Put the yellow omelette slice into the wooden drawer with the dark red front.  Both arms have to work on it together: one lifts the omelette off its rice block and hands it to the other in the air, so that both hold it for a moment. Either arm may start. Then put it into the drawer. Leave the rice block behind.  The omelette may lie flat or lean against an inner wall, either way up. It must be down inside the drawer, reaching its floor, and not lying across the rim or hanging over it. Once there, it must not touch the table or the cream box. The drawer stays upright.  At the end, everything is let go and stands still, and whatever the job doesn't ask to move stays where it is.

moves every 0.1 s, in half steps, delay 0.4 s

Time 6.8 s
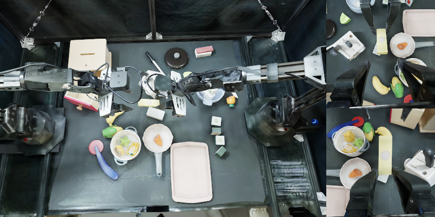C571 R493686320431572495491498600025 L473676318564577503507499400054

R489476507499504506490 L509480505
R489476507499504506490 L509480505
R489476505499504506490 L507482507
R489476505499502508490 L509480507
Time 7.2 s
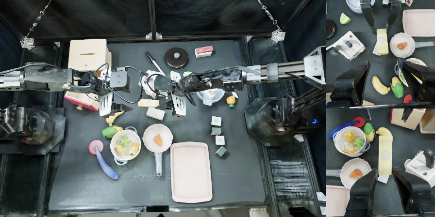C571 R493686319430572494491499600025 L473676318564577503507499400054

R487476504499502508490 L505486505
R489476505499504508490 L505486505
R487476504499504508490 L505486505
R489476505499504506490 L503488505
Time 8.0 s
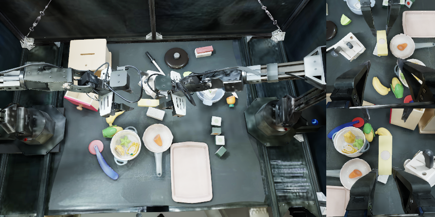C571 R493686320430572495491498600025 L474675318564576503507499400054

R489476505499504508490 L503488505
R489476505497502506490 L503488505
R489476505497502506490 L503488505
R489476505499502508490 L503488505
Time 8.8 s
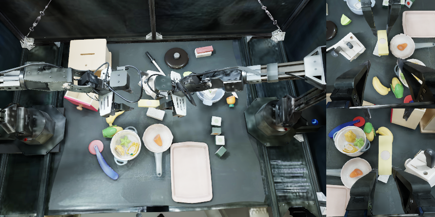C571 R493686319431572494490499600025 L474675318564576503507499400054

R489476505499502506490 L503488505
R489476505499502508490 L503488505
R487474504499502508490 L503488505
R489476507499504508490 L503488505
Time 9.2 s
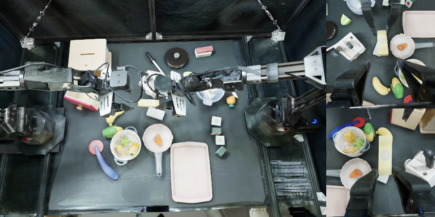C571 R493686319430572495491498600025 L474675318564576503507499400054

R489478507499504506490 L503490505
R489478507499504506490 L503490505
R489476505499502506490 L503490505
R490476503499502508490 L503490505
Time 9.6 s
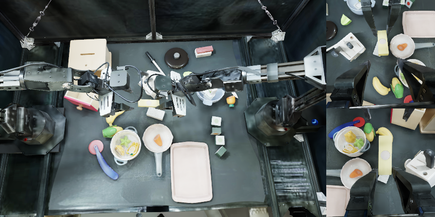C571 R493686319430572494491499600025 L474675318564576503507499400054

R487474504499502508490 L504490503
R489476505499504508490 L502492502
R489476505499502506490 L502492502
R489478505499502506490 L504492503
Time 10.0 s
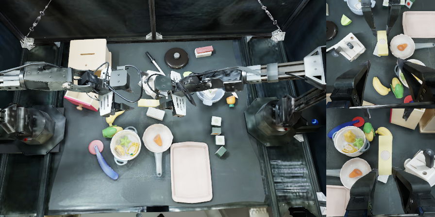C571 R493686319431572495491498600024 L474675318565576504507499400054

R489478505499502506490 L512496502
R487476504499504508490 L518502500
R487476504499504508490 L537514497500502498494
R489476505499504508490 L549524495498502498494
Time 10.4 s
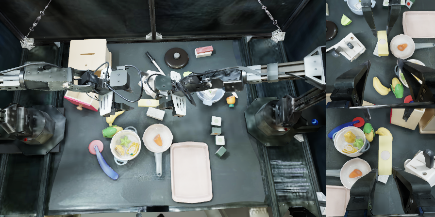C571 R493686319431572495491498600024 L474675318565576504507499400054

R489478505499502506490 L547528494500502498494
R489478507497504506490 L541522494
R489478505497502506490 L529512494
R489478505499502506490 L521506495
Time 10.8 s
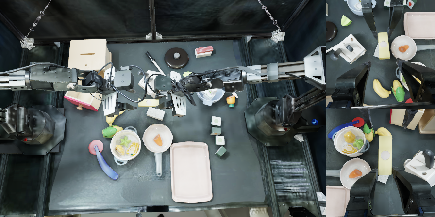C571 R493686320430572495491498600024 L477677319564577504508499400051

R489478505499504506490 L513498496500502498465
R489476507499504508490 L510492497500500498465
R489478507499502508490 L507492495500502498478
R487476506499502508490 L505492495500502498487
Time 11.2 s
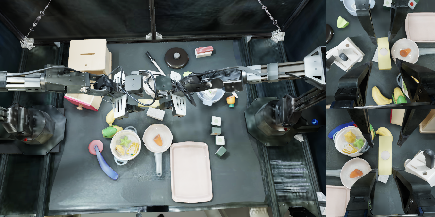C571 R493686319431572494491499600024 L483682318564577504507499400046

R488476502499504508490 L507492495500502498488
R487476504499504508490 L507492495500502498488
R487476504499502508490 L507494495
R487476506499504508490 L507492495
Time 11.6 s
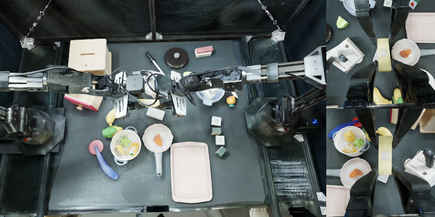C571 R493686320431572494491499600024 L483683318564577504507498400025

R487476506499504508490 L506492497
R487476506499504508490 L506492497
R487476506499504508490 L506492497
R487476506499504508490 L506492497
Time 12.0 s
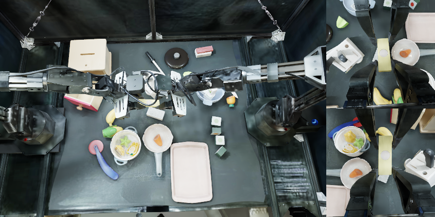C571 R493686319431572494491499600024 L483683318564577503507498400025

R487476506499504508490 L506492497
R487476506499504508490 L506492497
R487476506499504508490 L506492497
R489478505499504508490 L505494497
R487476506499504508490 L505492497
R487476506499504508490 L506492497
R487476506499504508490 L506492497
R487476504499502508490 L505494497
R487476506499504508490 L505494497
R487476506499504508524 L505494497
R487476506501504508524 L505494497
R489478507501502506516 L505494497
R489478505499502506500 L502496498
R490478503499502506500 L503496496
